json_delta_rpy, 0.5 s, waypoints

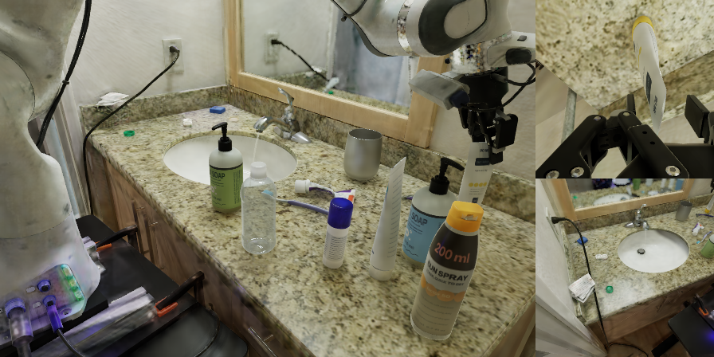R 638 -455 141, 24 -23 -94, 70 72 0, 50. Camera -100 -578 400, 66 60 -45, 68 -73 1

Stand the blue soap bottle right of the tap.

{"arm": {"position": {"x": -28.4, "y": 14.2, "z": 58.8}, "rotation": {"roll": -1.8, "pitch": -0.3, "yaw": -8.7}, "grip": 0.55}}
